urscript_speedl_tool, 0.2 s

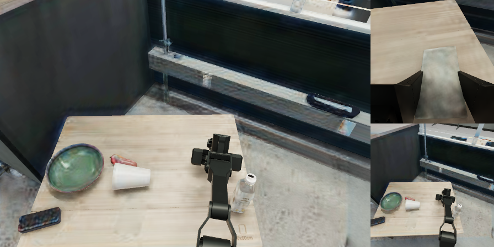R 145 810 519, 11 74 67, 99 0 -16, 46. Camera 841, 2 76 65, 100 -3 0

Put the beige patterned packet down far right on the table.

speedl(in_tool([-0.026, -0.001, 0.027, 0.00, 0.00, 0.00]), a=5)
rq_move(250)
